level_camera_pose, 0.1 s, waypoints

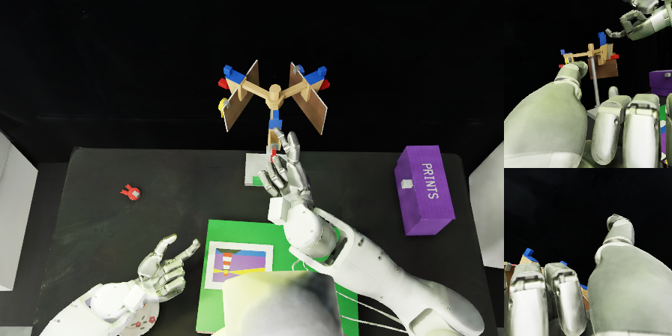R 51 843 495, -42 -63 65, 27 -77 -58, 93, tips -62 -45 199, -60 -153 199, -22 -77 99, -1 -79 92, 17 -86 81. L -163 1032 321, 55 -63 55, 76 65 -2, 48, tips -50 70 198, -49 128 199, -20 76 100, 0 77 94, 19 84 83. Camera 1232, 0 90 45, 100 1 0
R513711374458437565527423442093t500500500i500500500m500500500r500500500l500500500 L459758330555437555576565498048t500500500i500500500m500500500r500500500l500500500

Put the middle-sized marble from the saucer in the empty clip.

R513711374458437565526422442095t500499500i501501500 L459758330556437554575566498049t501501500i501498500
